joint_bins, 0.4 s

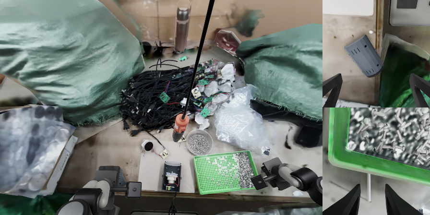R joints -6 77 -17 -101 -28 -16 -65, 386 -413 21, 1 0 -100, 93 38 1, 32. L joints -55 73 -74 -141 -6 58 -58, 309 184 153, 1 1 -100, -100 -2 -1, 89. Camera 296 8 788, 46 3 -89, 3 -100 -2

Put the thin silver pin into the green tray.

129 125 128 131 125 127 128 93 128 128 128 128 128 128 128 252
